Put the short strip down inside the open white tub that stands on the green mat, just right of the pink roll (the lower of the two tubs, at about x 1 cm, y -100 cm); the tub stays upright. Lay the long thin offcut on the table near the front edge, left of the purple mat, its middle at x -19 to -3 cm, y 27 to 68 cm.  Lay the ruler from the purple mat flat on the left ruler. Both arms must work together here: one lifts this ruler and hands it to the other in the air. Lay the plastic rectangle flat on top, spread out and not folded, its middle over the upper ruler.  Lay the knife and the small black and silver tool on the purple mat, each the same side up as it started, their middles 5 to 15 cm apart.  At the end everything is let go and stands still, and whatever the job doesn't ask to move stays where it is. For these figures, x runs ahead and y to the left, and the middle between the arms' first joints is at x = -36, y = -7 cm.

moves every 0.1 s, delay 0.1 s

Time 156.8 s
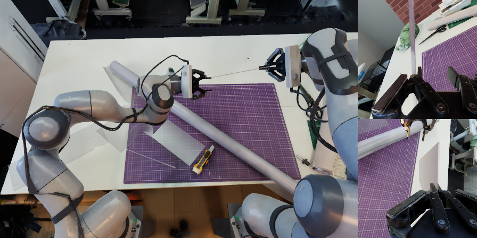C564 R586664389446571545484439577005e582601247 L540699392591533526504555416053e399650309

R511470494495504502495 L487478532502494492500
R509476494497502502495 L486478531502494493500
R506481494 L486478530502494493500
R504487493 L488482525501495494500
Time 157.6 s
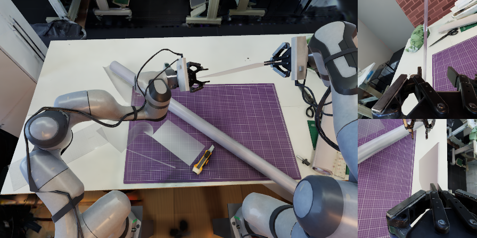C564 R589659389447571545489441580005e581601247 L537694401591526532513555418053e397655311

R501493495 L502500496
R499497498 L502500496
R498500499 L501501496
R498502500 L501502497
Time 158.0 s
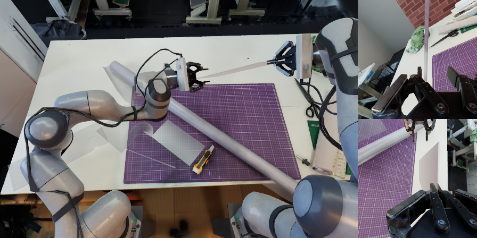C564 R589656387446572544488441580005e581601247 L537693401592525531513555418053e397656311

R499502500 L500502498
R500502500 L500502498
R501502500 L499502499
R501502500 L499502499
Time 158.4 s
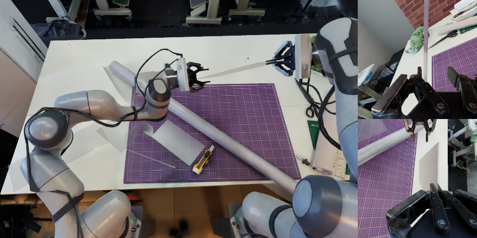C564 R589656387446572544488442580005e581601247 L537693400592525531513555417053e397655311

L499502499
L499502499
L499503499
L499502499
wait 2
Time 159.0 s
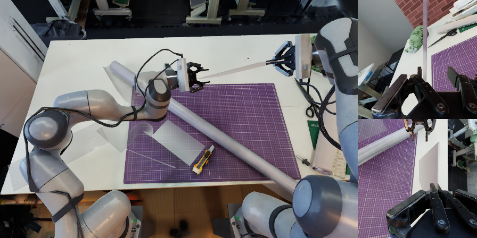C564 R589657387446572544488442580005e581601247 L537694400591526531512556418053e397654310

hold
hold
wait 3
L510501505499500499495
L519503510499500499495
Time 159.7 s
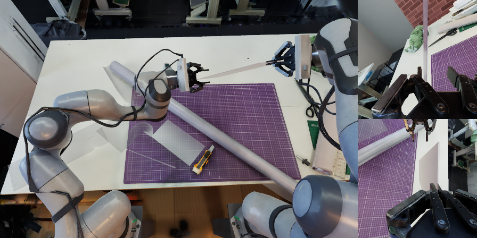C564 R589657387446572544488442580005e581601247 L537694400591527531512555417053e398654311

L529504516499500499491
L535504521
L539504524
L537505523
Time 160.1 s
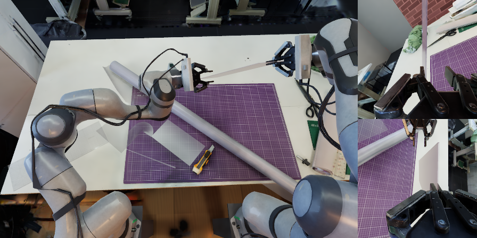C564 R589657387446572544488442580005e581601247 L544696402591527530511555417044e403655313

L528504520
L523504518
L519505516
L516505515499498497500
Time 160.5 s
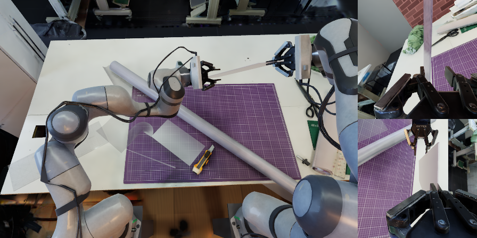C564 R589657387446572544488442580005e581601247 L552697405591528530510555417044e411656317

L516506514499499497500
L513505512499499497500
L513506512500499497500
L513506511500499497500
